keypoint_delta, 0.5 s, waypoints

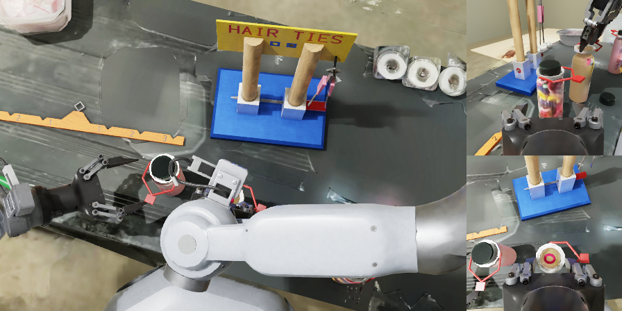R -10 967 143, 11 95 30, 93 0 -36, 51. L -169 1032 186, 85 42 31, 34 0 -94, 80. Camera 1134, 0 98 22, 100 0 0

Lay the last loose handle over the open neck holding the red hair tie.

R501512500537500486460499516 L500500500501500496498500504
